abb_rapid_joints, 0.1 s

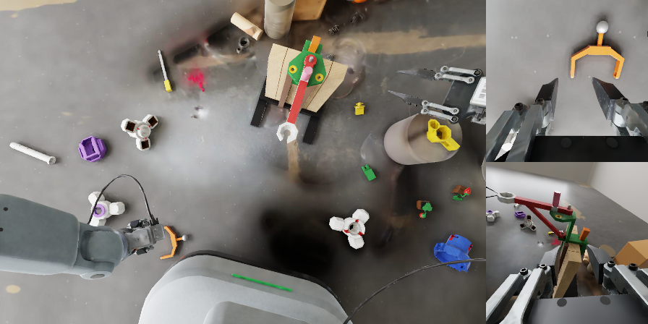R joints 6 28 -60 78 54 26 -53, 527 -146 440, 19 92 -35, 95 -8 30, 36. L joints -18 -30 143 -116 -63 14 -26, 64 346 99, -3 -2 -100, -87 -49 4, 44. Camera 289 69 967, 5 7 -100, 23 -97 -5
T_ROB_R: MoveAbsJ [5.8,28.3,-60.0,78.2,54.4,25.5,-52.6], vmax, fine, tool0;
T_ROB_R: g_MoveTo 36.3;
T_ROB_L: MoveAbsJ [-18.3,-30.4,143.0,-115.6,-62.6,13.9,-25.8], vmax, fine, tool0;
T_ROB_L: g_MoveTo 44.3;

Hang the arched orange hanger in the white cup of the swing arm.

T_ROB_R: g_MoveTo 36.9;
T_ROB_L: MoveAbsJ [-14.5,-30.6,140.6,-114.1,-61.3,13.7,-26.7], vmax, fine, tool0;
T_ROB_L: g_MoveTo 45.1;
